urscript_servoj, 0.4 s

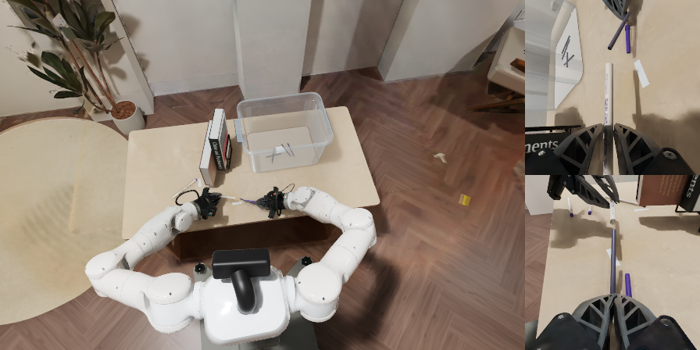R joints -23 -48 -21 -72 62 -15 31, 453 -44 28, 19 83 -52, 97 -23 0, 4. L joints 48 -30 -15 -98 11 0 -12, 483 126 63, 58 -56 -59, -63 15 -77, 9. Camera -114 -45 1360, 47 -2 -88, -6 -100 0
servoj([-0.4037, -0.8367, -0.3611, -1.2554, 1.0804, -0.2572, 0.5417]) # right
rq_move(243) # right
servoj([0.8348, -0.5239, -0.2648, -1.7019, 0.1854, -0.0057, -0.2132]) # left
rq_move(229) # left

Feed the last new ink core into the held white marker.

servoj([-0.4049, -0.8561, -0.3567, -1.2572, 1.0776, -0.2549, 0.5229]) # right
rq_move(255) # right
rq_move(255) # left
